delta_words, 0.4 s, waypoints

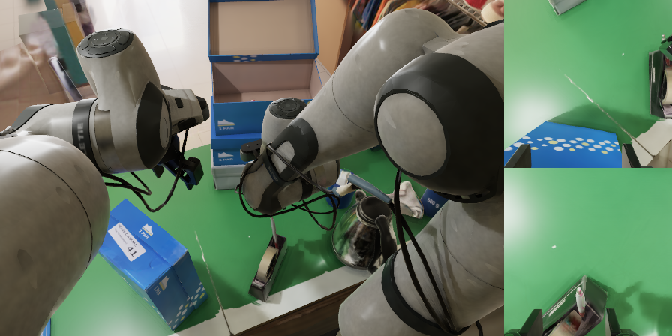R 54 815 531, -3 100 5, 94 1 35, 51. L -153 611 469, 8 98 16, 90 0 -43, 71. Camera 1003, 0 78 63, 100 0 0

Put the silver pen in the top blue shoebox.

R right 3 down 78 near 4 tipaway 4 tipleft 2 close 1 L right 0 tipaway 0 close 1
